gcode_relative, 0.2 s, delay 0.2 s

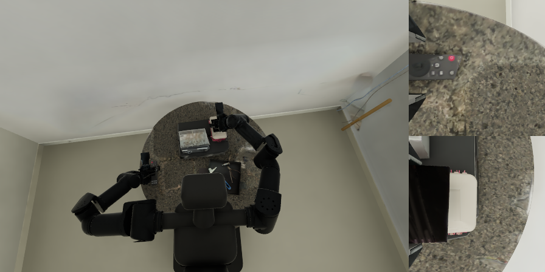R 577 -118 157, 36 4 -93, 10 -100 -1, 86. L 326 342 54, 41 2 -91, 6 -100 0, 64. Camera 14 -14 1385, 37 0 -93, -5 -100 -2

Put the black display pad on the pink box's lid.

T1 G91 G1 X0.7 Y0.4 Z-5.6 A0.0 B0.0 C0.0 S74.6
T2 G91 G1 X0.0 Y0.0 Z0.0 A0.0 B0.0 C0.0 S63.3
